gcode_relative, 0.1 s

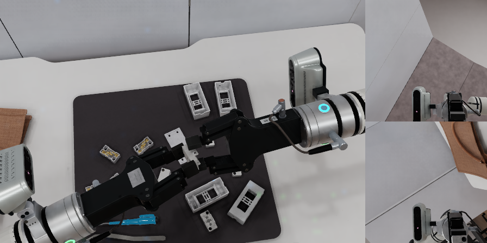R 292 -13 300, -14 99 -7, -48 -13 -87, 33. L 284 10 298, 33 -94 12, -84 -23 50, 36. Camera 92 34 789, 45 -6 -89, -13 -99 0

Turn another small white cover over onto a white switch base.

T1 G91 G1 X0.0 Y0.0 Z0.0 A0.0 B0.0 C0.0 S35.6
T2 G91 G1 X0.5 Y-0.1 Z-0.8 A0.1 B0.1 C0.1 S0.0
